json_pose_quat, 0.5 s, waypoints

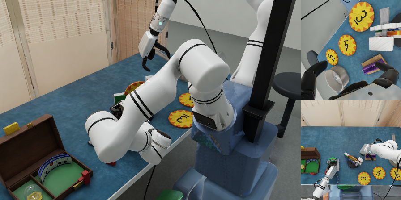R 406 -162 234, -41 -36 -84, 57 62 -54, 96, tips 0 73 142, -9 154 157, -18 81 95, -35 85 84, -51 84 72. L 363 182 108, 60 35 -72, 54 -84 4, 26, tips 1 91 123, 20 116 156, 26 76 99, 42 76 86, 54 81 69. Camera -267 719 762, 53 -65 -55, -77 -63 0
{"right": {"position": [0.406, -0.162, 0.234], "rotation": [0.129, -0.354, -0.891, 0.252], "gripper": 0.096, "thumb": [0.000, 0.073, 0.142], "index": [-0.009, 0.154, 0.157], "middle": [-0.018, 0.081, 0.095], "ring": [-0.035, 0.085, 0.084], "little": [-0.051, 0.084, 0.072]}, "left": {"position": [0.363, 0.182, 0.108], "rotation": [0.087, -0.886, -0.271, -0.366], "gripper": 0.026, "thumb": [0.001, 0.091, 0.123], "index": [0.020, 0.116, 0.156], "middle": [0.026, 0.076, 0.099], "ring": [0.042, 0.076, 0.086], "little": [0.054, 0.081, 0.069]}}

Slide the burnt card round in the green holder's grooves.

{"right": {"gripper": 0.103}, "left": {"position": [0.421, 0.117, 0.120], "rotation": [0.164, -0.892, -0.379, -0.184], "thumb": [0.001, 0.092, 0.123]}}
